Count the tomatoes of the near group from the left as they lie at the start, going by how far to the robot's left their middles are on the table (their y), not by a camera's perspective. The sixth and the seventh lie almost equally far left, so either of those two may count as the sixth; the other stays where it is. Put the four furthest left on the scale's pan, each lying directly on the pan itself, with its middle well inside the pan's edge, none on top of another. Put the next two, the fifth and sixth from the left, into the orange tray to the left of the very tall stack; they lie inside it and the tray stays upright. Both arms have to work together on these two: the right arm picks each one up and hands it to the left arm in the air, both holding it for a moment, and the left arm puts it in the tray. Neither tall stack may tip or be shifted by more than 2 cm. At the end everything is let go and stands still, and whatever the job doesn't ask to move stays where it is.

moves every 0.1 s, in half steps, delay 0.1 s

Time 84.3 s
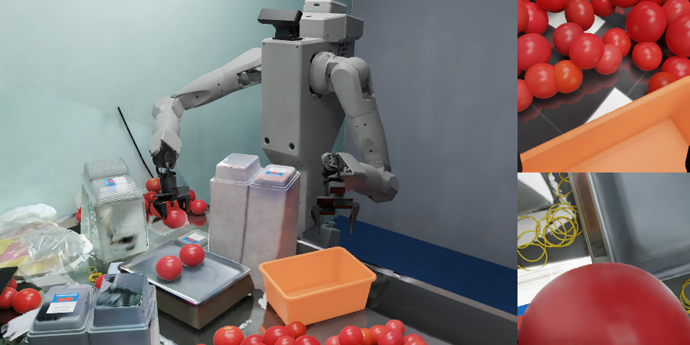C520 R433690648518593468421494439071e412628773 L558664574496563423400500505089e615678696 E500554

R492478437496496498490
R475482422
R484474440
R487470441496496501490
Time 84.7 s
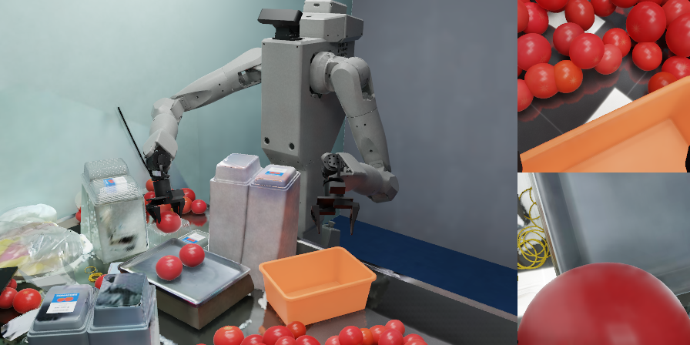C520 R430688637518592467421493438071e413627763 L559664574496563423400500505089e615678696 E500554

R492476434496494498490
R475480419
R487474441
R494470440
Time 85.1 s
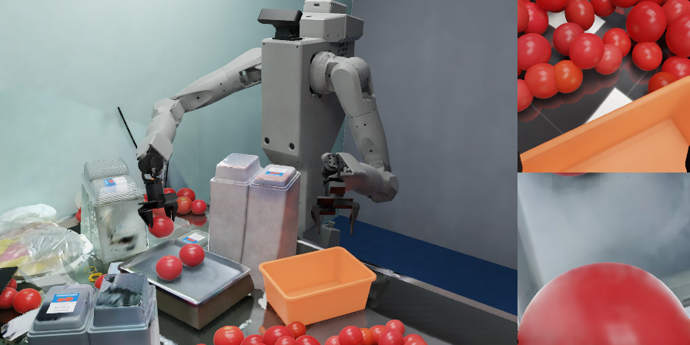C520 R425687625518592466422492438071e415625751 L559664574496563423400500505089e615678696 E500554

R494476433497496500490
R479478418
R493474441
R497474440494496499490
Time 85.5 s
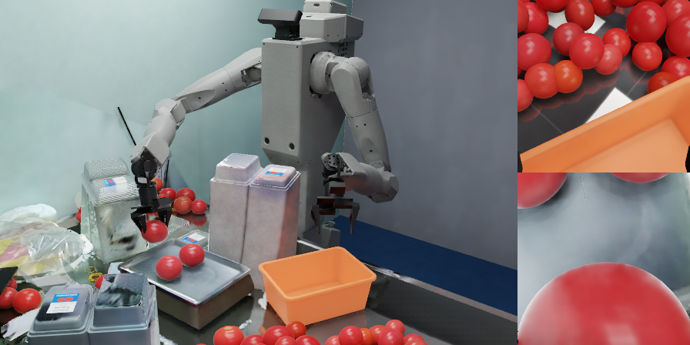C520 R422686615518592466423491437071e418624742 L559664574496563423400500505089e615678696 E500554

R494484433496496498490
R476492421497500500490
R492510434
R505522452
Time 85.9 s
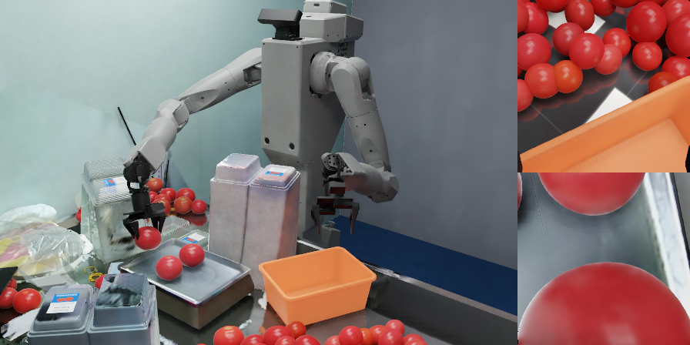C520 R419687603518592464424490436071e425622729 L559664574496563423400500505089e615678696 E500554

R508536472497496500490
R503534482
R501528489
R501520494
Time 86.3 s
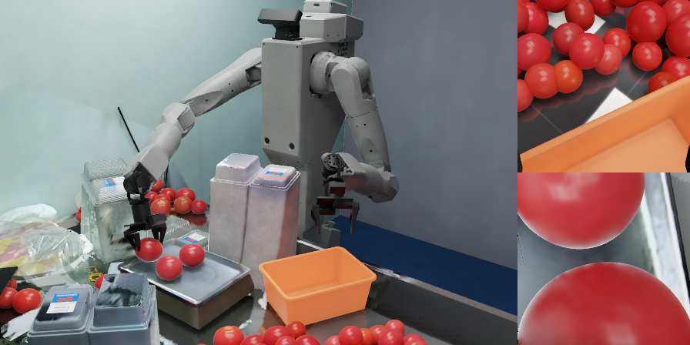C520 R421694598520591464425491434071e431623722 L559664574496563423400500505089e615678696 E500554

R499508493
R501504494
R504504492
R505500493
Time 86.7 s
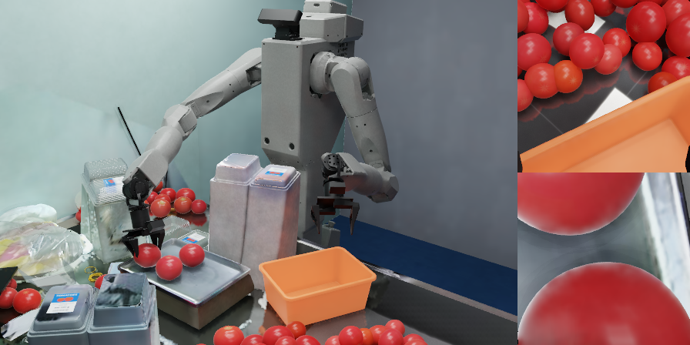C520 R419698598519591464425490435071e433625721 L559664574496563423400500505089e615678696 E500554

R506500492
R505504493
R506506495
R505502496499500498520
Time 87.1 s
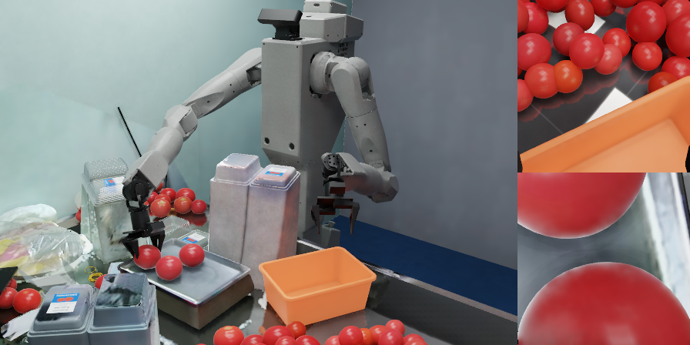C520 R419699597519591464425490435071e434625720 L558664574496563423400500505089e615678696 E500554

R503498495497500500520
R505498496500500500515
R504498499
R503496497
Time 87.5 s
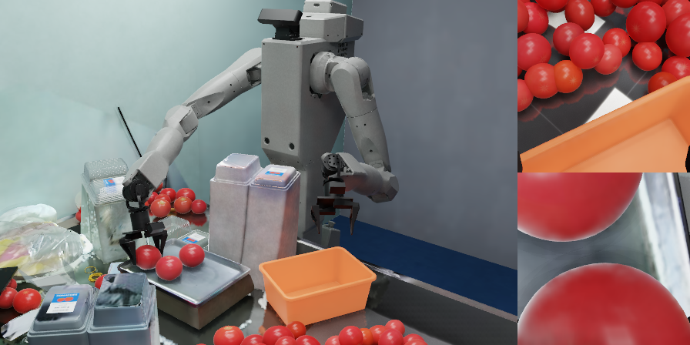C520 R419699597519591463425489435089e434625720 L558664574496563423400500505089e615678696 E500554

R502496499
hold
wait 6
R498484504
R495472509
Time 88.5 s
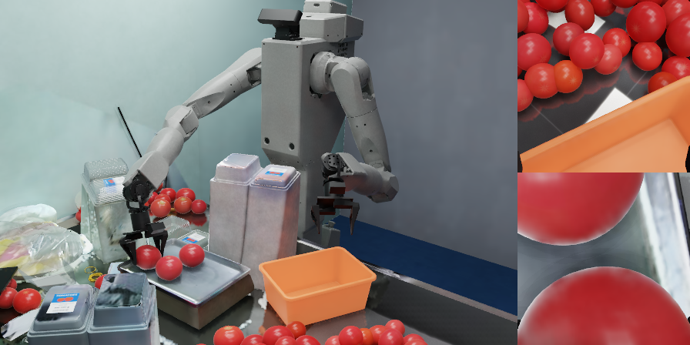C520 R420699597519591463425489435089e434625720 L558664574496563423400500505089e615678696 E500554

R493456514
R481446518
R480424517498500501500
R481410515498498501500
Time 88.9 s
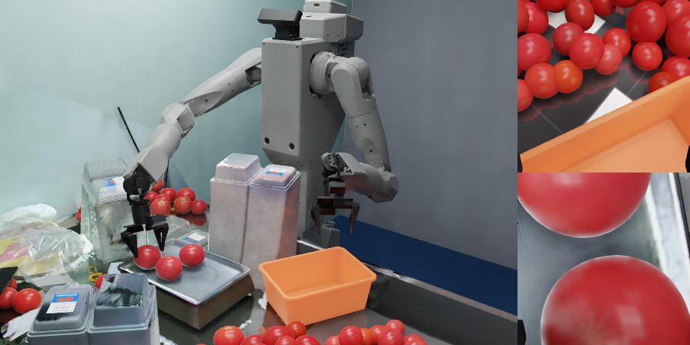C520 R420694599520591464425490434089e430624723 L558664574496563423400500505089e615678696 E500554

R492402535500494503500
R501400554499490506500
R505426571501490504500
R499452574501494504500
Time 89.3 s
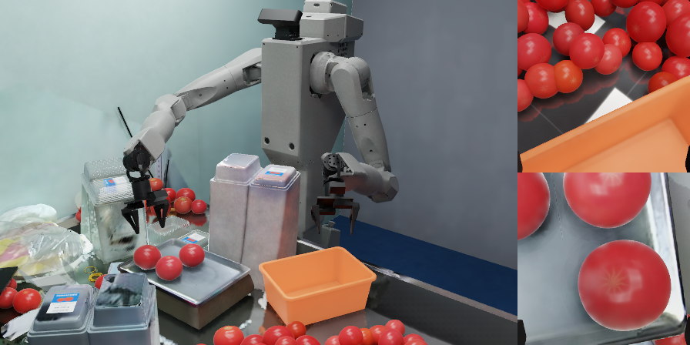C520 R421675606521591465429489430089e420617733 L559664574496563423400500505089e615678696 E500554

R504466574501494504500
R505486550e480502545
R509488549503496503500e484504544
R514490558503496503500
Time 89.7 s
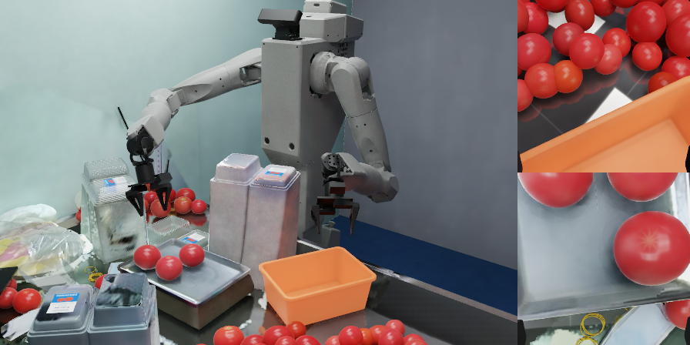C520 R422668618521592466432489427089e413614744 L558664574496563423400500505089e615678696 E500554

R527482574501490502500
R505488550
R499492552504496502500
R507492562503496503500
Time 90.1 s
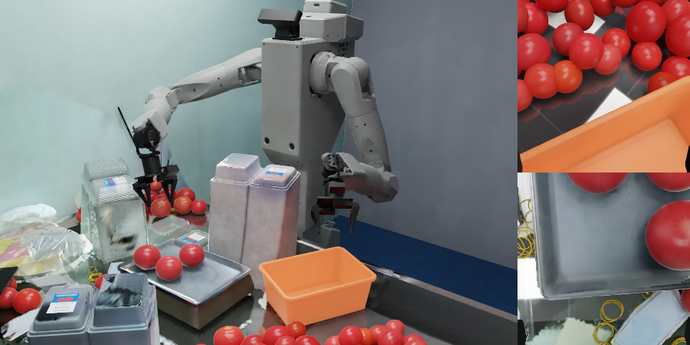C520 R425665628521592468435488425089e409614754 L558664574496563423400500505089e615678696 E500554

R523486575503490503500
R509492552
R501496551503496503500
R504498561501496504500
